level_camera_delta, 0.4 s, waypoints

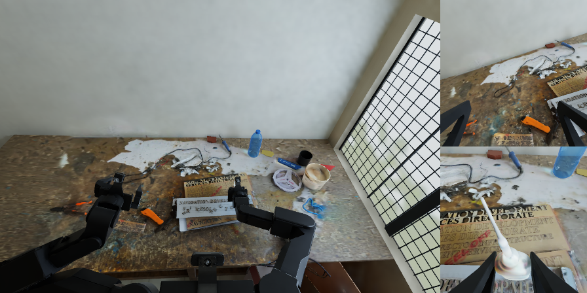R 118 990 652, -9 53 84, 100 1 9, 38. L -319 639 430, -2 35 93, 95 30 -9, 99. Camera 1095, 3 71 70, 100 -4 0

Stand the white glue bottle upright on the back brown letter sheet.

R446508530500499499496 L500500500500500500500
